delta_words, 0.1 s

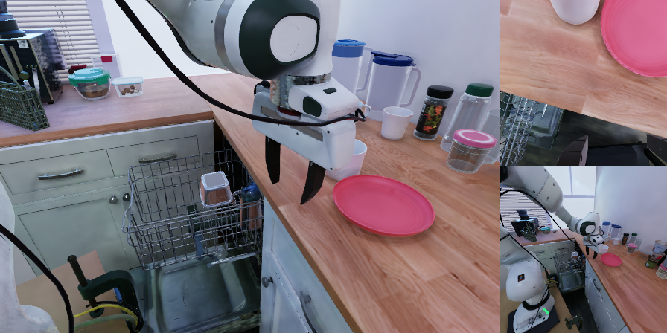R 73 299 421, 0 100 1, 59 1 -81, 76. Camera 389, 0 52 85, 100 1 0

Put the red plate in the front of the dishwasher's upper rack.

R right 10 away 6 tipnear 2 ccw 6 tipright 2 close 11
